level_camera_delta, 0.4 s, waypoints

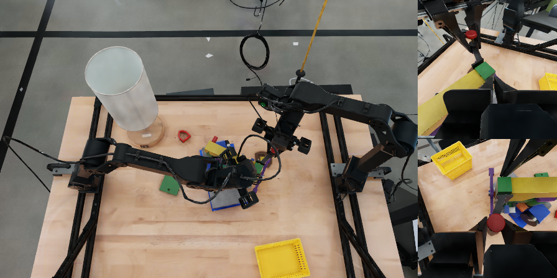R 194 872 334, -24 87 -42, -89 -3 45, 20. L 126 873 258, 71 65 28, 37 -1 -93, 0. Camera 1049, -1 92 40, 100 1 0

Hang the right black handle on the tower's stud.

R500501498500500500480 L500500500500500500500
